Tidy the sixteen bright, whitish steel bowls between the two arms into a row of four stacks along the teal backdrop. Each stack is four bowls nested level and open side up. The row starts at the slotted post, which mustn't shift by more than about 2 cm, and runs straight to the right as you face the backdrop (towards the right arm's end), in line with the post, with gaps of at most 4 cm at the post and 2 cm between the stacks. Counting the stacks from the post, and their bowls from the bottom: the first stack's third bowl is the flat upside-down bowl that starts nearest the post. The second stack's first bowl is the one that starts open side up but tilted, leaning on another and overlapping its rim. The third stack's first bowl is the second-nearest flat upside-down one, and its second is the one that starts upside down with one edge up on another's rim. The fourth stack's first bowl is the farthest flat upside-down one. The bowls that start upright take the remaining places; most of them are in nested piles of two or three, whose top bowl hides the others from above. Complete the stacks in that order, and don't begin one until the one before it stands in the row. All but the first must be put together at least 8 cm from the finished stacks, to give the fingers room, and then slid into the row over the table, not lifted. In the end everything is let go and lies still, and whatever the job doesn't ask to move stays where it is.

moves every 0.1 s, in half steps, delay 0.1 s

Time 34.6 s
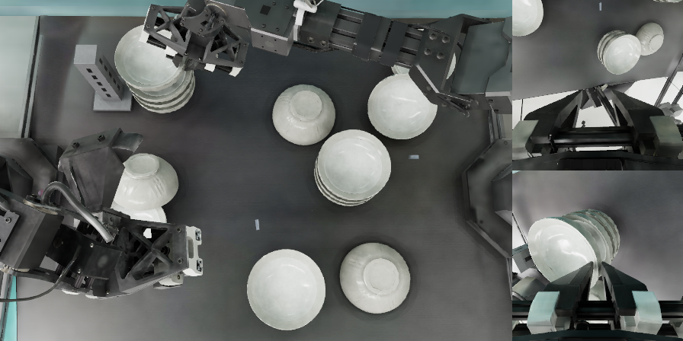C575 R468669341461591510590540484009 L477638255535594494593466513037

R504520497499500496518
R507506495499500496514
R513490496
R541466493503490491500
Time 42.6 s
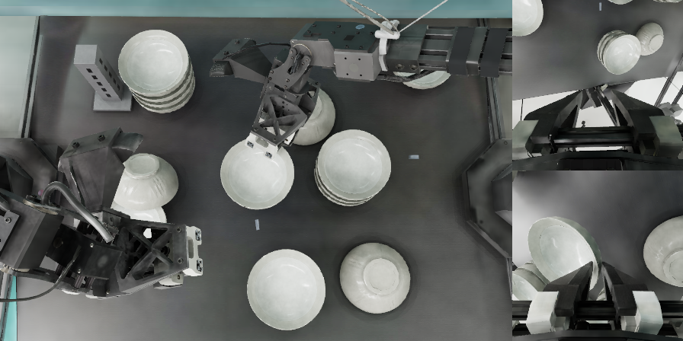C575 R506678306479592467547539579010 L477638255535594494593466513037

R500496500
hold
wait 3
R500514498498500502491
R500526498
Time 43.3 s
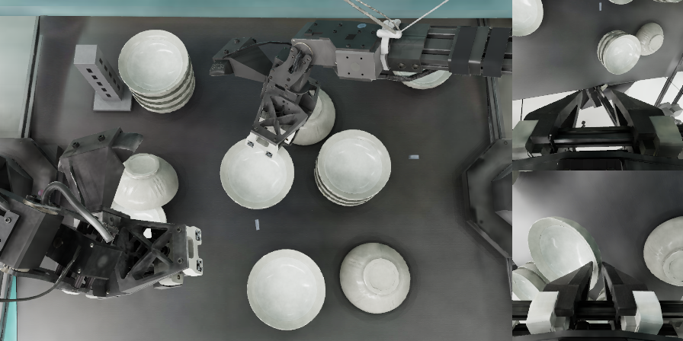C575 R506677306478592467546539580010 L477638255535594494593466513037

R504558497498500502491
R506584499496500501491
R508584499
R510570498
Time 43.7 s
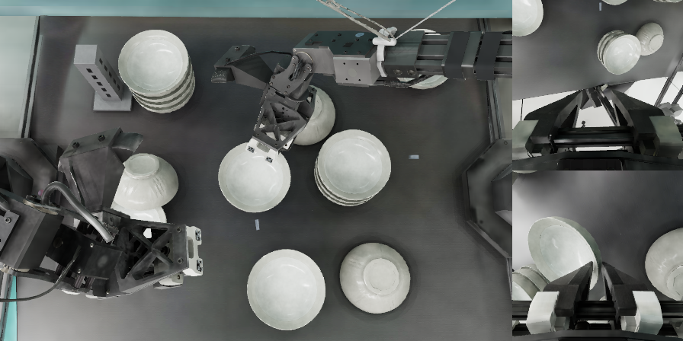C575 R504683305475591467543541580010 L477638255535594494593466513037

R511548502497504494491
R511534502
R511524502
R513524502
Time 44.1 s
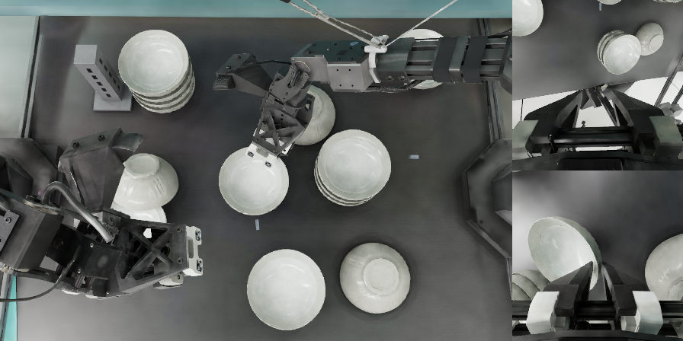C575 R504688305474591467544542580010 L477638255535594494593466513037

R513524502
R512524500
R509516503499500496518
R507508503500500498518
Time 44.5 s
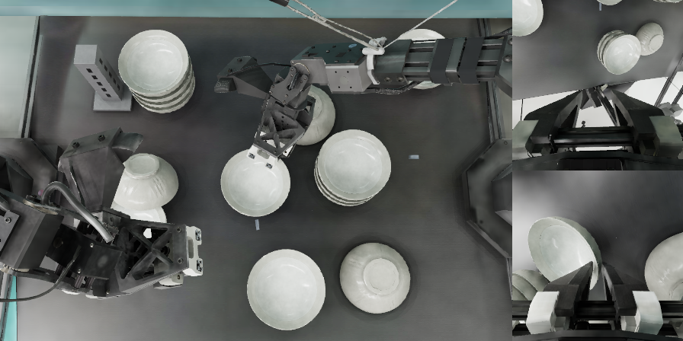C575 R505690305475591466544542579010 L477638255535594494593466513037

R508494509500500498514
R508480513
R517446503500498500500
R517410495503494504500
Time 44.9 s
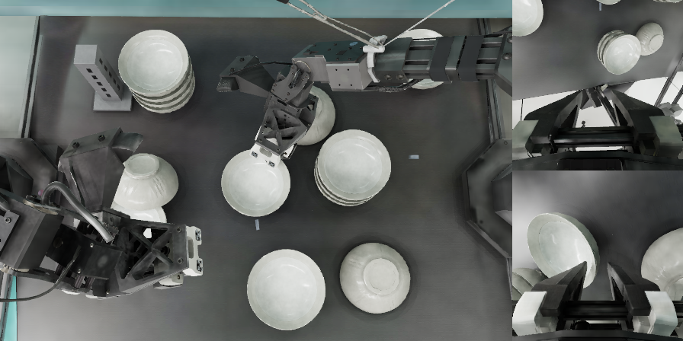C575 R507690306477591465545542579026 L477638255535594494593466513037

R517392446505484507500
R516396404505476507500
R516422359502466502500
R516444337502462498500
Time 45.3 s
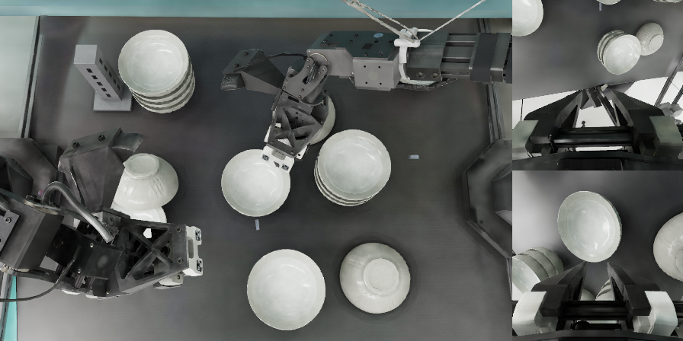C575 R510674297478591465537541583026 L477638255535594494593466513037

R519470353501464496500
R516482369503468495500
R510490407503478495511
R503490437502484498511
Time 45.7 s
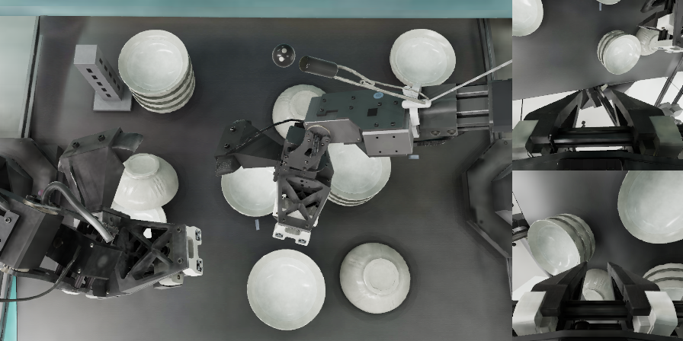C575 R514671273489592462520540589028 L477638255535594494593466513037

R497490470500492500507
R496492487
R495494493
R495494493
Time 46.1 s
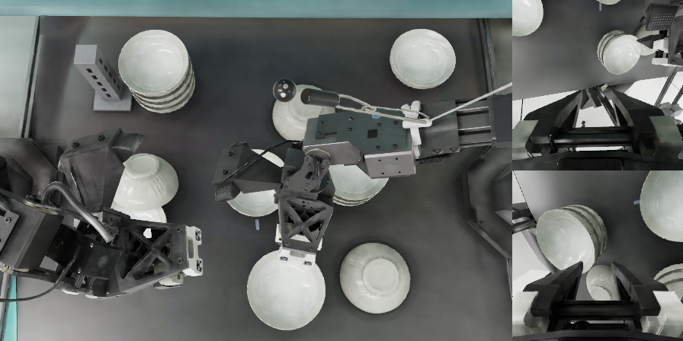C575 R515670268492592461516540590037 L477638255535594494593466513037

R495496493
R495494493
R495496495
R497500494
hold
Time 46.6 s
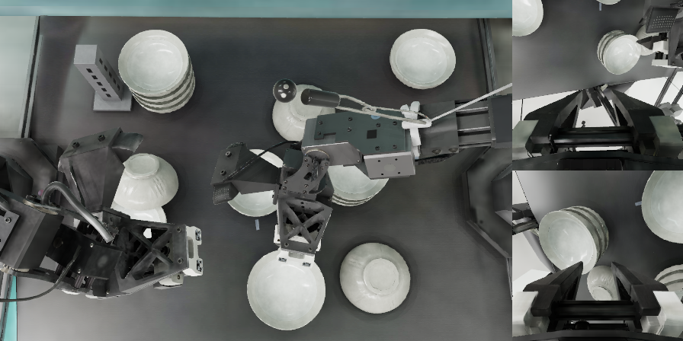C575 R514669267492592461516540590037 L477638255535594494593466513037

hold
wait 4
R499508496
R499518492
R497536484
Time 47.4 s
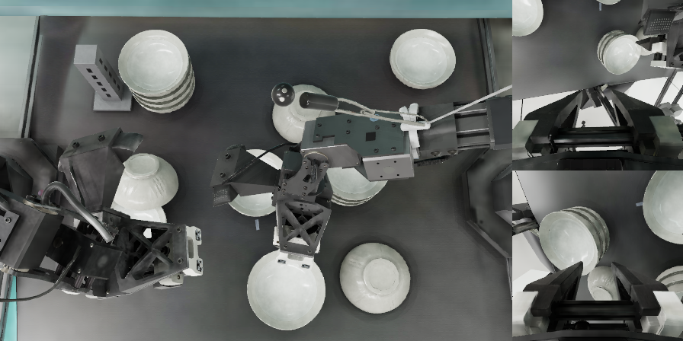C575 R513670267491592461516540590037 L477638255535594494593466513037

R498552478
R501552480
R505540485
R507526493
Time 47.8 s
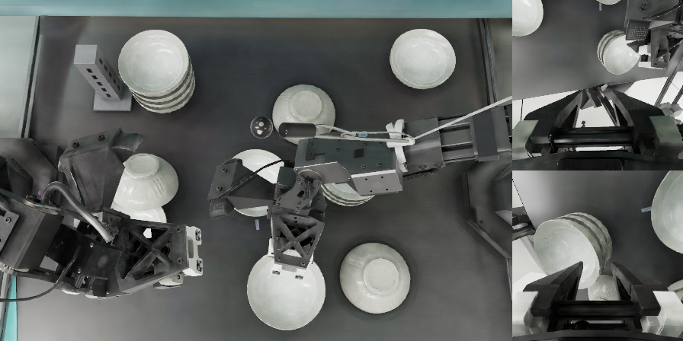C575 R512676264491592462516540590037 L477638255535594494593466513037

R508514497
R508508499
R510508498
R510508498
R508508501
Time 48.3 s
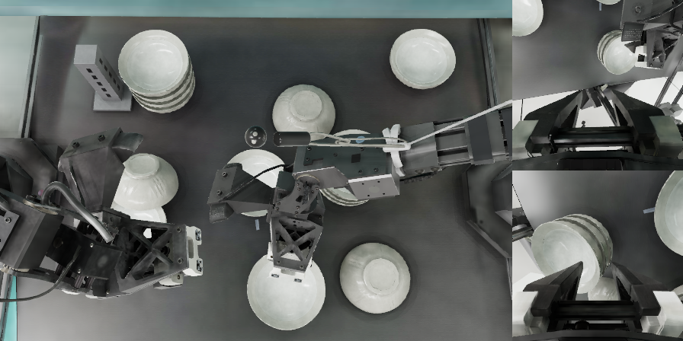C575 R512678263491592461516540590037 L477638255535594494593466513037

R508506501502498498462
R504504501502500500462
R502486500500500500476
R502470500500500500491
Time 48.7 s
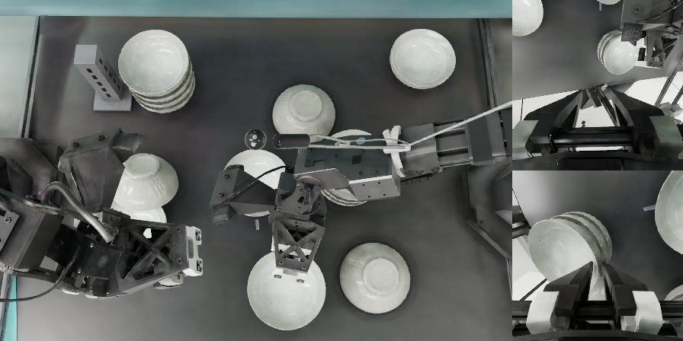C575 R513679263491592462516539591010 L477638255535594494593466513037

R498424513501504504491 L506514499
R492382524500506510491 L512526498502502500500
R480380570501518518491 L529566493506504499500
R472402619502530522491 L541596491510506498500
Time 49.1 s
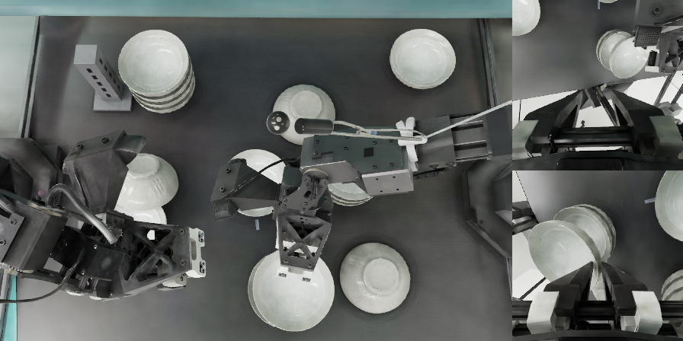C575 R514669264492592462516539590009 L478640255536593494593465513037

R466462656502540512491 L555628488511508496500
R466508666502542502491 L562644485511510496500
R469538651499536496491 L558640484510512496500
R471550637499532492491 L552626485507512495500
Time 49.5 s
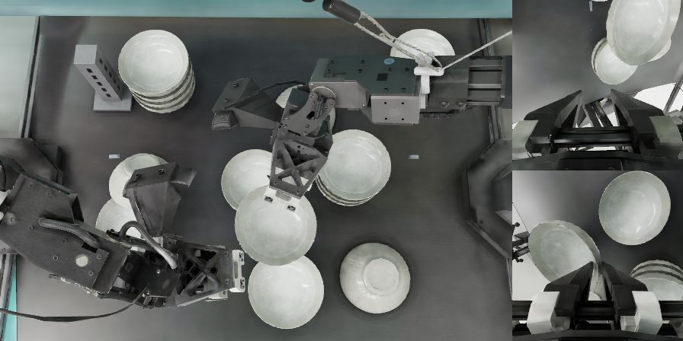C575 R509665288481592465534539586009 L488661253538593498592462507037

R477540599499522496491 L537592490505508495500
R482524570500516498491 L524564496506506497500
R486506537500508502491 L508534499
R489496520 L500516500
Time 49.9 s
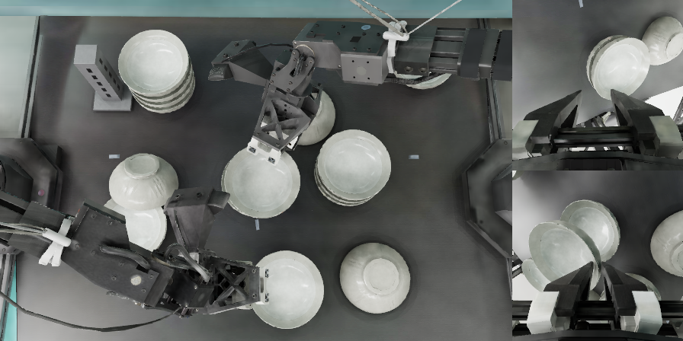C575 R507673303481592467546539580009 L495675251540592499592460501037

R490490514 L498508502
R492490512 L496506501
R490488514 L496506501
R490488514 L496504501
R494490511 L496504501
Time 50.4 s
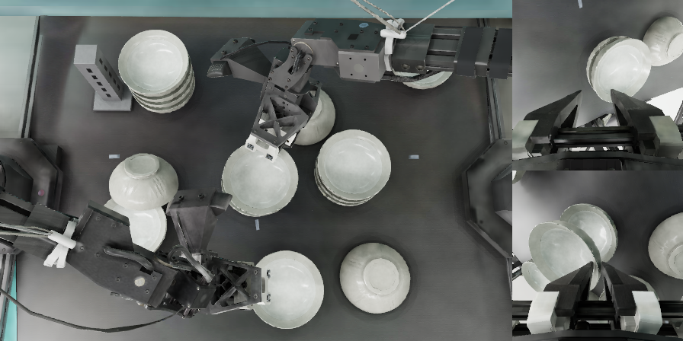C575 R506674304480592467546539580009 L495676251540592499592460500037

R497496507
hold
hold
hold
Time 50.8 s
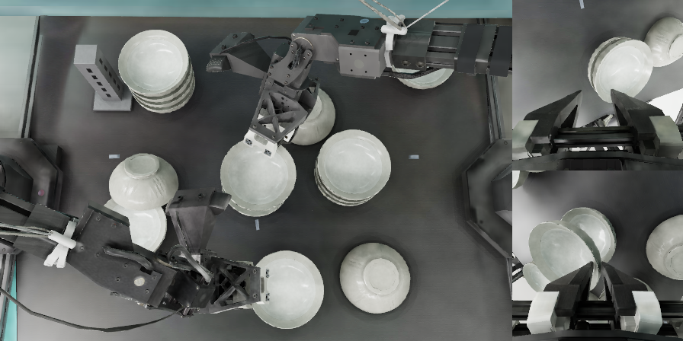C575 R505673305479592467546539580009 L495677251540592500592460501037

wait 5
R498512500 L504508499
R494522503498500498491 L508516499
R494546503 L516534499502500502500
R494562503496500499491 L522550500
R498556502 L524542500
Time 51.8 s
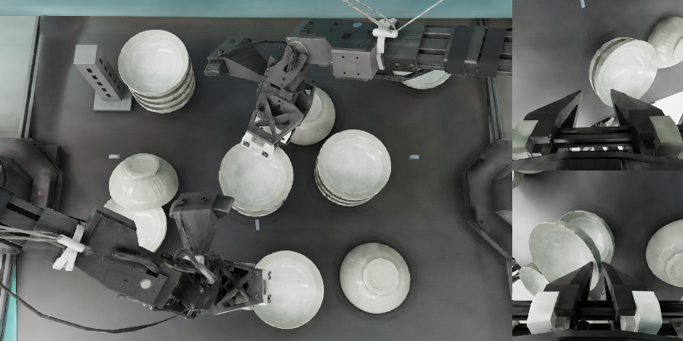C575 R504677305479592467546539580009 L495681251539592500592461500037

R504550499 L524528500
R508530497 L518512501
R508518497 L515500504
R510510496 L514492502
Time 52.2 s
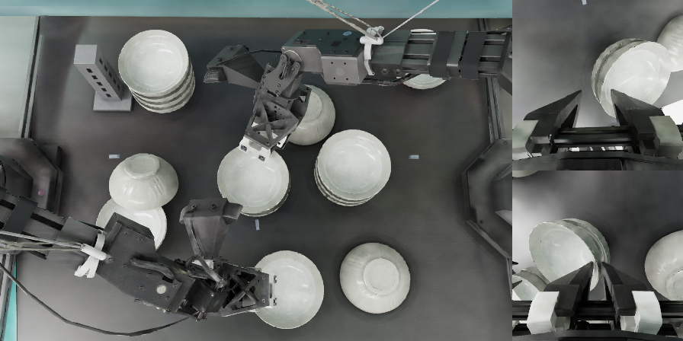C575 R503683306478592466545540580009 L497687250538592500592462499037

R508508499 L513492504
R510510496 L511496504
R510508498 L511494504
R506506499500500498518 L511494504498498498462
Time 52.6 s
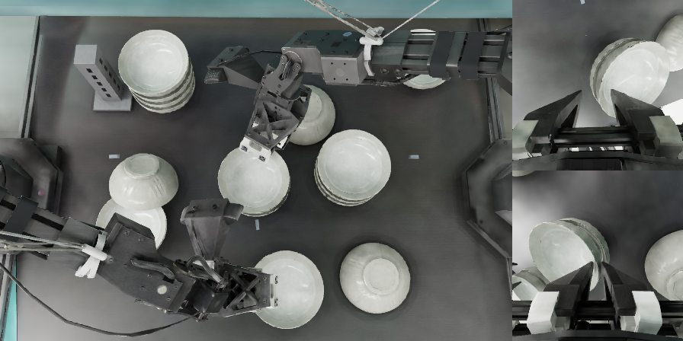C575 R504684306479592466546540579009 L498687250539592500592461499037

R504504499500500498518 L507496505500500500462
R507490503500500498514 L503486504500500500476
R508474509 L500476500500500500491
R535448528510502496500 L495444509500498500491
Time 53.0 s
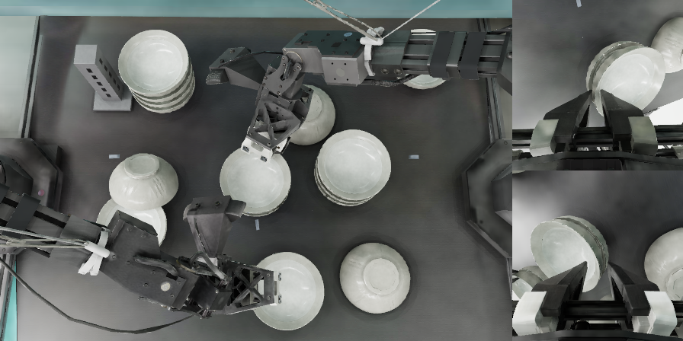C575 R505684306480592465546540579025 L499686251539592500592461500009

R557424549519504495500 L496408521499496496491
R599426568539506489500 L487390563499486492491
R633448574550506483500 L477396601498478488491
R649474578557504480500 L464430634501470492491
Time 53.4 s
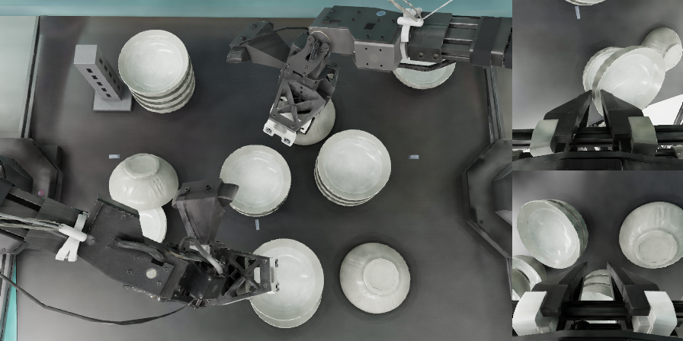C575 R517675314485597479550526583025 L497674257540592502592460505009

R654494579559504476500 L457462648504464497492
R654514579556502472500 L456492635505466503492
R652526579553500468500 L460504621505468505492
R639532573547500467512 L470508582503478506492
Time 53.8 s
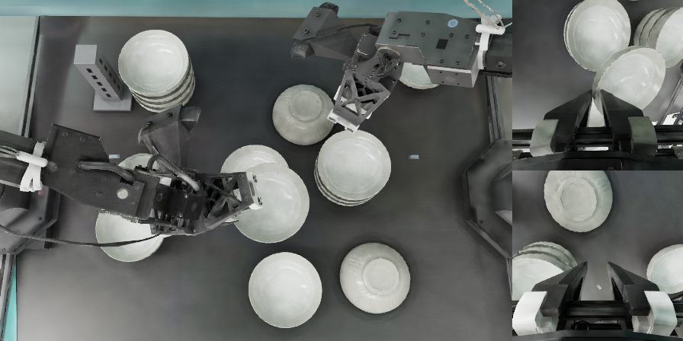C575 R543676327500599511552490585025 L492667281540591512588459523009

R629536565539498467512 L477508555503486506492
R592526549528498475507 L484504525501494504492
R563520534519498482500 L488500510
R532508519511498492500 L492500501
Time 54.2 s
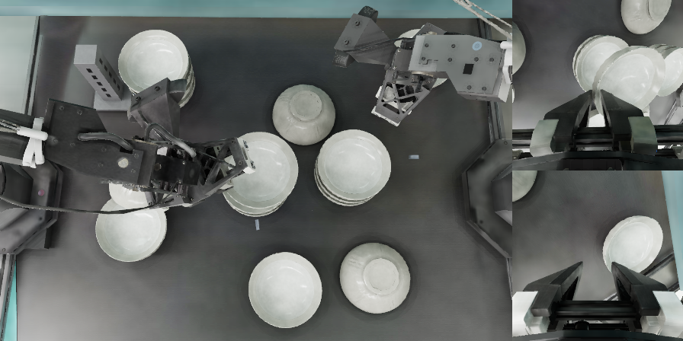C575 R563681337516594531548465581037 L489668290536592516587461530009

R514504510505500495500 L492500501
R503500506 L492498501
R503500504 L492500501
R503500504 L494500501
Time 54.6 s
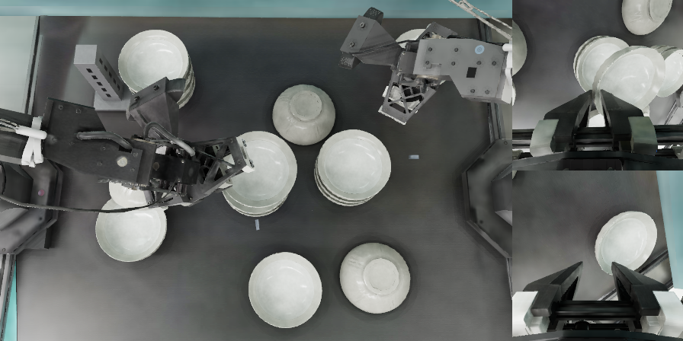C575 R566682338518593533546462580037 L489668290536592516587461530009

R503500504
hold
hold
hold
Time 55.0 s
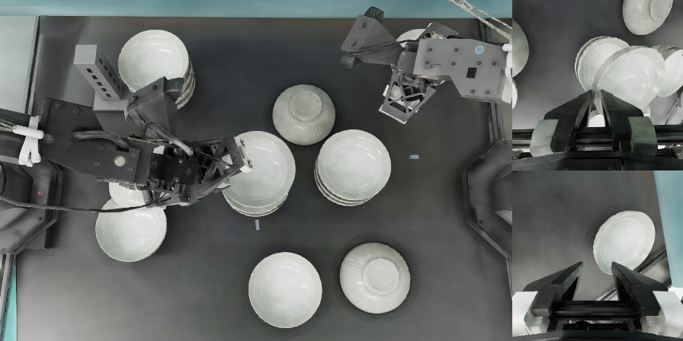C575 R566682339519592534546461579037 L488668291536592516587461530009

hold
R501510504 L498512502498500498492
R503518506 L496524503496500499492
R506538513 L497544505494500499492
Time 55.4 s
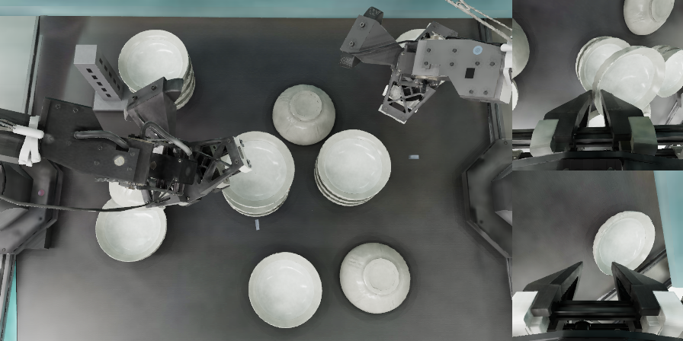C575 R566683339519592534546461579037 L488669291536592515587461530009

R514552520 L498560502
R513546518 L498560502
R513536514 L498552500
R507520507 L500534500
